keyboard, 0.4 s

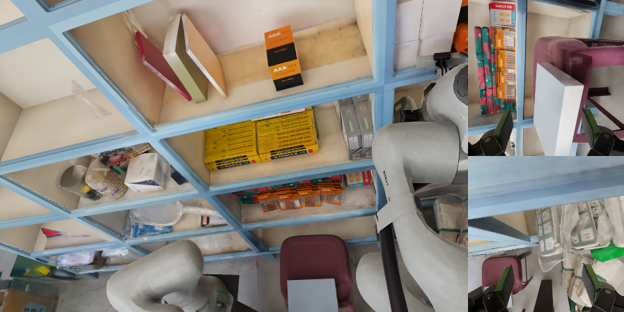R 215 722 484, 4 88 48, 99 3 -13, 87. L -124 1361 139, 7 32 95, 11 94 -32, 88. Camera 1006, -28 79 54, 94 33 0

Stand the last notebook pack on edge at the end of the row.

L> d2 f11 i1 e1 j2
